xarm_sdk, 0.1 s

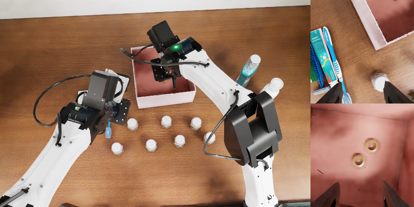R 450 -22 101, 32 6 -95, 23 -97 1, 43. L 323 128 138, 47 -17 -87, -35 -94 0, 43. Camera 18 17 894, 37 0 -93, -4 -100 -2
right.set_servo_cartesian([449.8, -22.4, 100.5, 179.2, -19.0, 13.5])
right.set_gripper_position(384)
left.set_servo_cartesian([323.3, 127.9, 137.6, -179.8, -29.7, -20.5])
left.set_gripper_position(381)

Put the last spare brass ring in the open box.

right.set_servo_cartesian([423.4, -46.7, 137.0, 179.8, -20.3, 10.9])
right.set_gripper_position(390)
left.set_servo_cartesian([323.4, 127.9, 137.8, -179.8, -29.7, -20.5])
left.set_gripper_position(392)
